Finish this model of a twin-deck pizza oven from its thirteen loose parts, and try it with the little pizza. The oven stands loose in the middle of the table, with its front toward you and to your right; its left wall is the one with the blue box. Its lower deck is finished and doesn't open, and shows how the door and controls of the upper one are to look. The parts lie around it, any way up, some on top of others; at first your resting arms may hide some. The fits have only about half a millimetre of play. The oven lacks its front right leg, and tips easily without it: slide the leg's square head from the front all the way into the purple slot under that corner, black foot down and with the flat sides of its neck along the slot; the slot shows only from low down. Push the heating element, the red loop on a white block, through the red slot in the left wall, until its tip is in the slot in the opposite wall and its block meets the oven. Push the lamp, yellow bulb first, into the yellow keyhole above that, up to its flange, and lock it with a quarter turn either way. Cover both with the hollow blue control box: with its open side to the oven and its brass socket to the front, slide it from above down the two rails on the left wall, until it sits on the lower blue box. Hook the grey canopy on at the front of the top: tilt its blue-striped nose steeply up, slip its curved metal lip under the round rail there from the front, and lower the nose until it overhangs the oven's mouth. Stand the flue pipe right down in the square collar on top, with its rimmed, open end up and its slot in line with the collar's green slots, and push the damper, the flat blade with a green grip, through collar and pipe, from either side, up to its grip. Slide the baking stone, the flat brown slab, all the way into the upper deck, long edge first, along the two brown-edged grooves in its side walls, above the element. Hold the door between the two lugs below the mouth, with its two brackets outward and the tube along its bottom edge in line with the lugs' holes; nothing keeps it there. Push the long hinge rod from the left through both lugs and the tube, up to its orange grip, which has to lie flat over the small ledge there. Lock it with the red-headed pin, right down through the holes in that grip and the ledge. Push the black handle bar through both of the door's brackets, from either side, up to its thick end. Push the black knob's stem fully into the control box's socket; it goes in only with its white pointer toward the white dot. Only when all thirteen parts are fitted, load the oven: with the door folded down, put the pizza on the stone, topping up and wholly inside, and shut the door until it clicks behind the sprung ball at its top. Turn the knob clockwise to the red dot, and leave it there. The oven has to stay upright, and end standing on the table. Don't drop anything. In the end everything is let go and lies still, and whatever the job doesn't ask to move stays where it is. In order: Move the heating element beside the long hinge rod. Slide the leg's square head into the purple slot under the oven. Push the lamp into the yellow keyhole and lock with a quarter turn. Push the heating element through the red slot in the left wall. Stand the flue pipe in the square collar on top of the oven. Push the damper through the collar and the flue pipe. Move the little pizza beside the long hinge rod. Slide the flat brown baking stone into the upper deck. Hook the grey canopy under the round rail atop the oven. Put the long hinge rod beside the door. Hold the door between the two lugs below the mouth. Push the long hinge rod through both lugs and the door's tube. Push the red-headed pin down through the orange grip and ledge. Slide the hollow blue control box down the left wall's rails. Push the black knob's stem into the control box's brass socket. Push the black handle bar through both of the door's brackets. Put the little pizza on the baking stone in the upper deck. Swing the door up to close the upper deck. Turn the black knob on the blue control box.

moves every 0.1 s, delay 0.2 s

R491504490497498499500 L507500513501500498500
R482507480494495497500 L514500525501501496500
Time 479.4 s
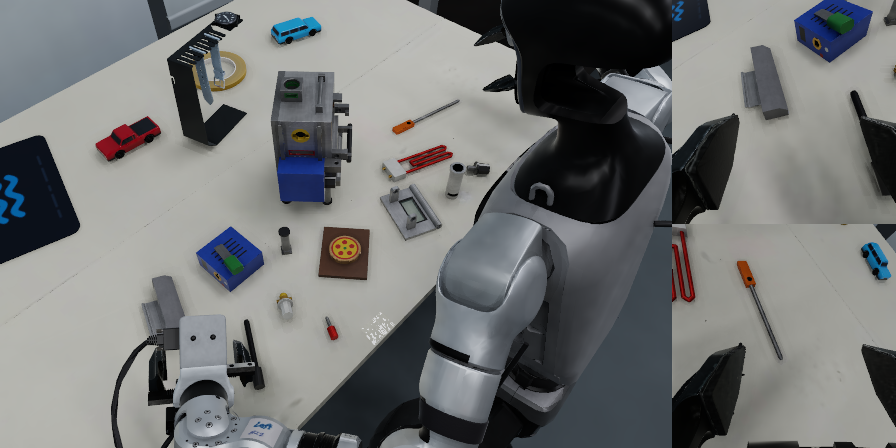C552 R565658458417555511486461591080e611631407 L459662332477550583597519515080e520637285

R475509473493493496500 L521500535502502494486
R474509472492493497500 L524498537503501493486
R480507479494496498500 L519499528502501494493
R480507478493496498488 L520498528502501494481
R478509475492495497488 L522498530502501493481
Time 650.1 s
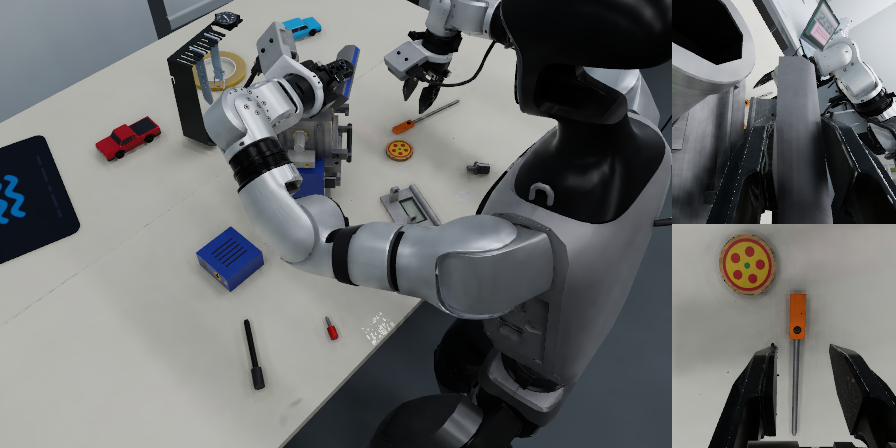C552 R537670447476595482444501583035e580617422 L503627417553527580560421487028e494621342

L492500500
L494500499
L495500499
L496500498
L496500497
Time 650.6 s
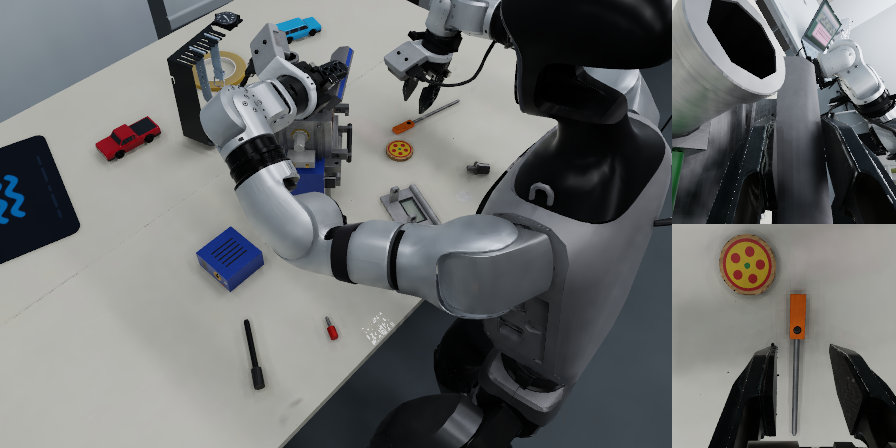C552 R537670447476595482444501583035e580617422 L501627417553527581560421488028e494620342

L497500498500497500490
L498500498500496500490
L498499499501496499490
L498499499500496498490
L497499499500496498490
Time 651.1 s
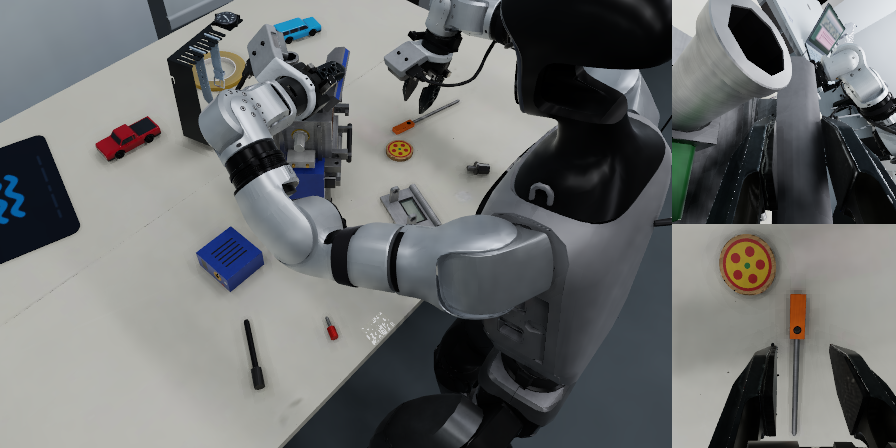C552 R537670447476595482444501583035e580617422 L500627417549528583561422490028e494622341

L497499499500495499490
L497499500501495499490
L496499500501494499490
L496499500501496499490
L496499500
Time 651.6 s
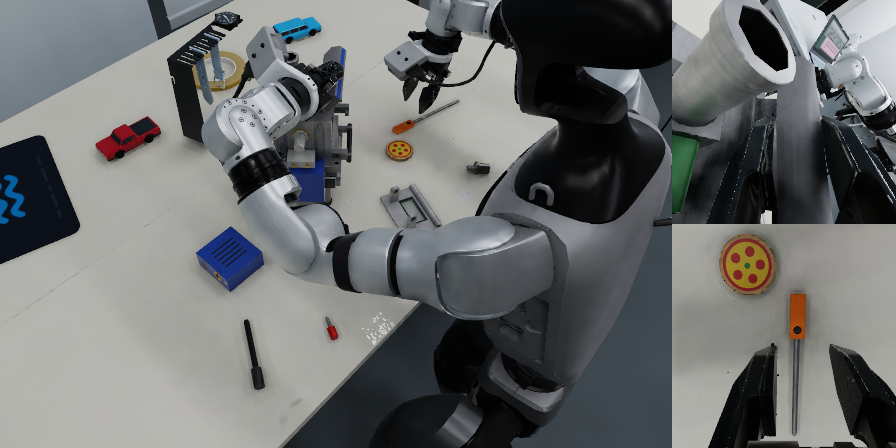C552 R537670447476595482444501583035e580617422 L499627417543528586562421494028e495624340

L496499500
L496499500
L496500500
L497500500
L497499500
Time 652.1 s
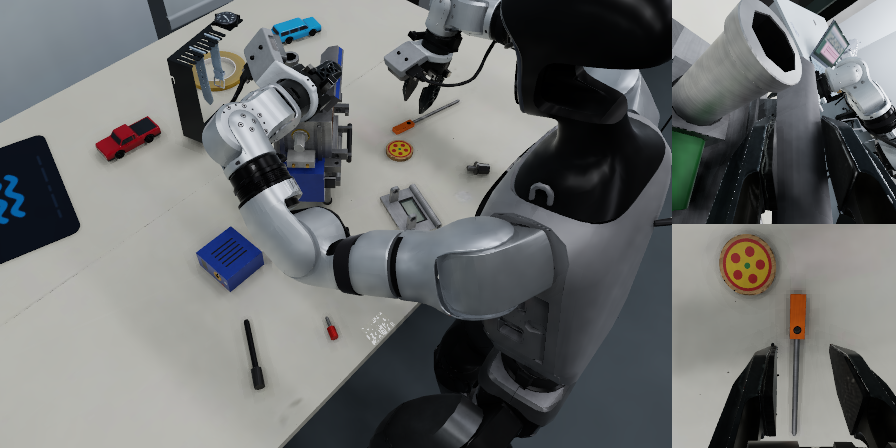C552 R537670447476595482444501583035e580617422 L498627417543527586561421494028e495625340

L498499500
Le502502503
hold
hold
hold
hold
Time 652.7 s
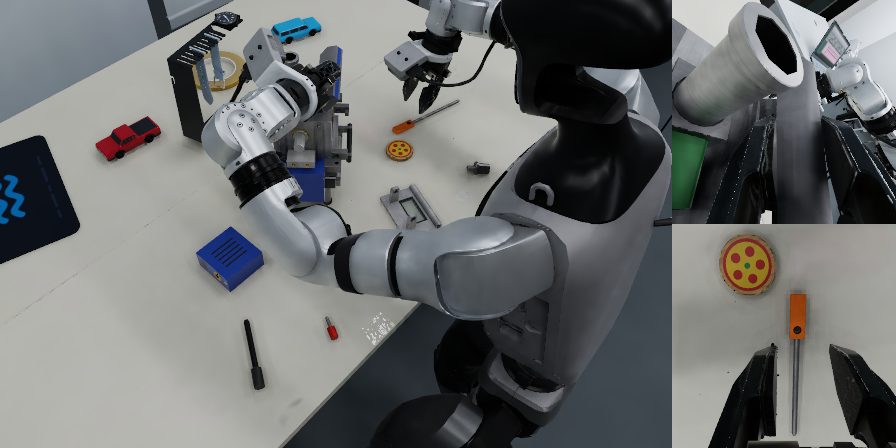C552 R537670447476595482444501583035e580617422 L498627417543527586561421495028e495625340

L498500500
L498501500
L500502500500499508490
L501503500500499515490
L503504500501499521490
L504504500501499522490
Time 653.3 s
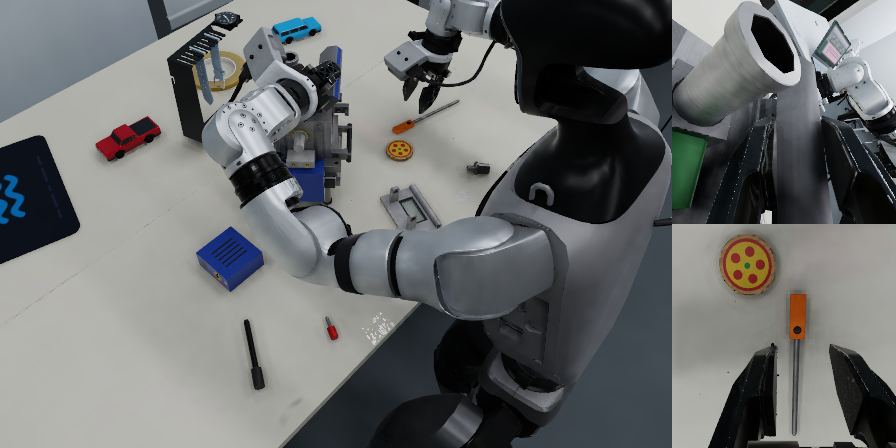C552 R537670447476595482444501583035e580617422 L498627417540530587566425495028e495626340

L503505500501499522490
L503505500500499522490
L502505500500499522490
L502506500500499522490
L502506500501499522490
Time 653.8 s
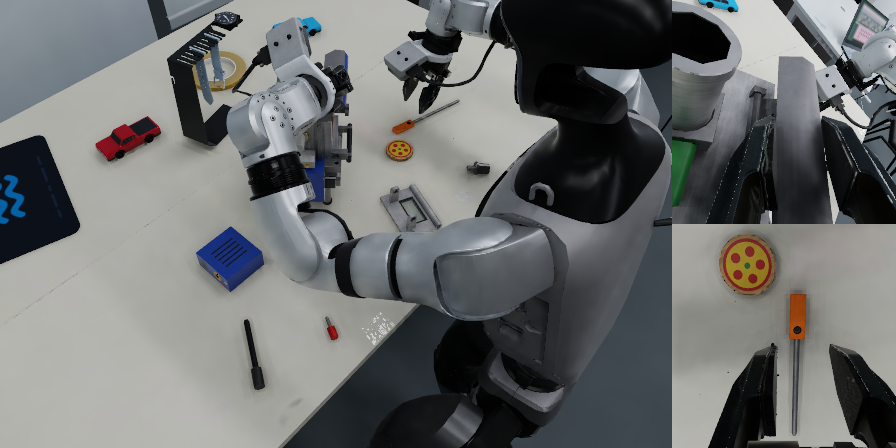C552 R537670447476595482444501583035e580617422 L500628417529540587586450494028e496627340

L502506500501499523490
L502506500501500523490e497497496
L502507500500500522490e497496496
L502507501500499522490
L501507501500499522490
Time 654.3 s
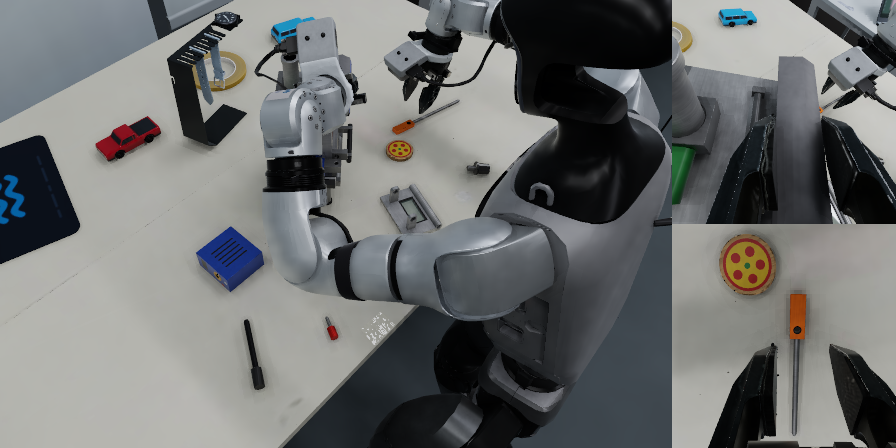C552 R537670447476595482444501583035e580617422 L502629417516546587598479493028e495627339

L501505501500500515490
L502503501500500508490
L500502501500499503490
hold
hold
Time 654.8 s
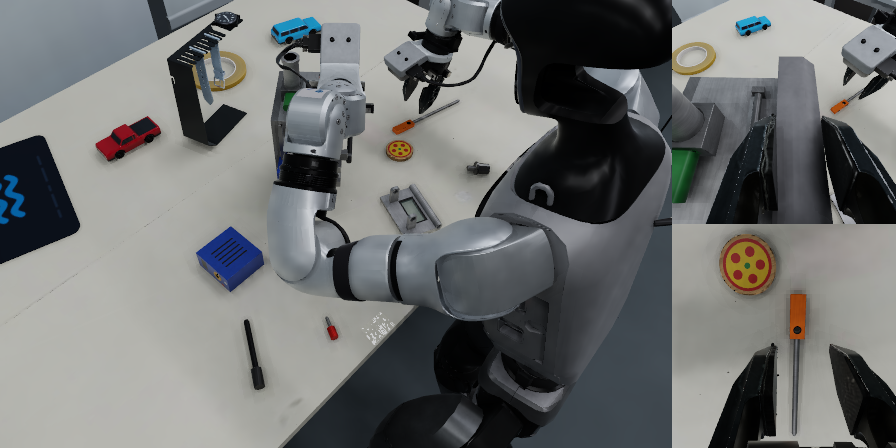C552 R537670447476595482444501583035e580617422 L503630417506548588600498494028e495627338

hold
hold
hold
hold
R498507498
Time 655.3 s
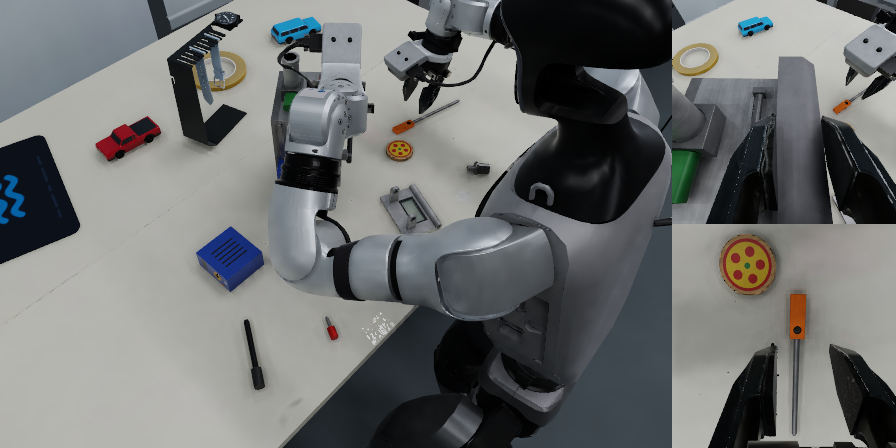C552 R537670447476595482444501583035e580617422 L503630417505548588600499494028e495627339

R497513497
R497518496500501499500
R497520496
R498518497
R499517499
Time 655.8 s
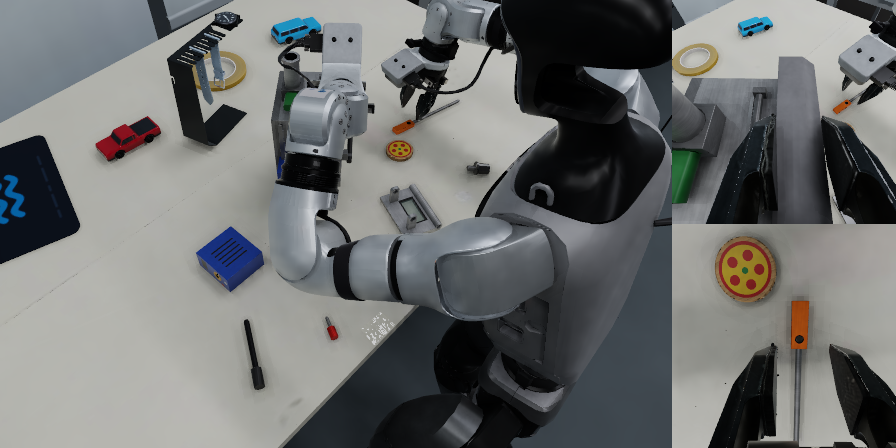C552 R536675445476595481444502583035e579619421 L503630417505548588600499494028e495627339

R500513499
R500511499
R500507499
R500506499
R501504499501499499490
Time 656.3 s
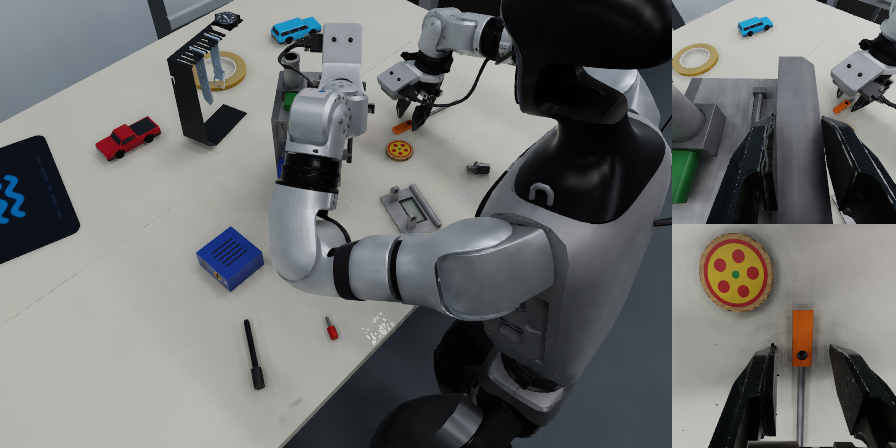C552 R535679445476595482445502584035e577621420 L503630417506548588600499494028e495627339

R501503499501499499490
R501503499501499499495
R502503500
R502502500
hold
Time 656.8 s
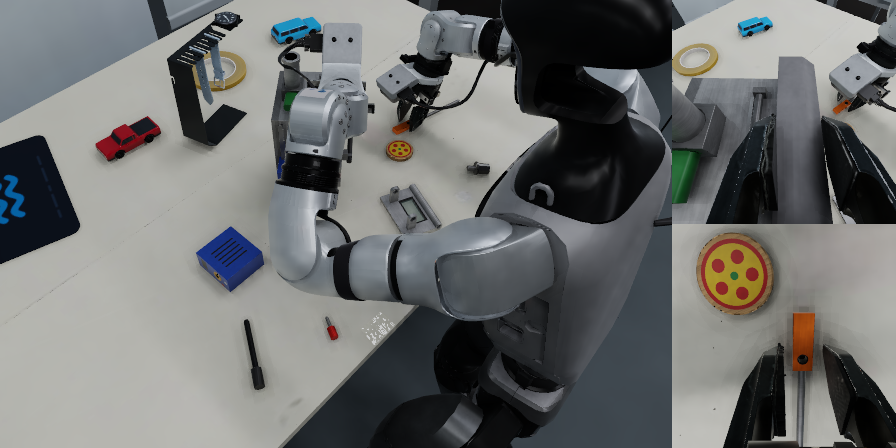C552 R535680445476596482445502583026e577622420 L503630417506548588600499494028e495627339

R500500500500500500474
R500500500500500500474
R500500500500500500487
R500500500500500500487
R500500500500500500487
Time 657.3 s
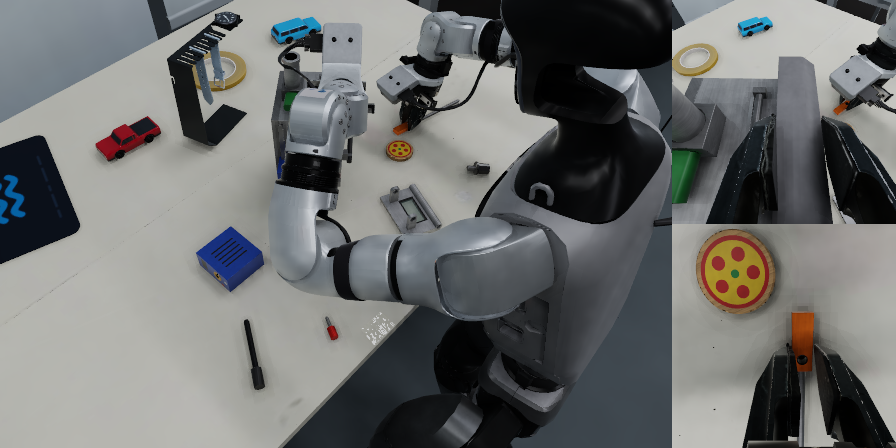C552 R535680445477596482444502583014e577621420 L503630417506548588600499494028e495627339

R500497500
R500494500
R500486500
R499478500
R497482499
R496491497
R496496497
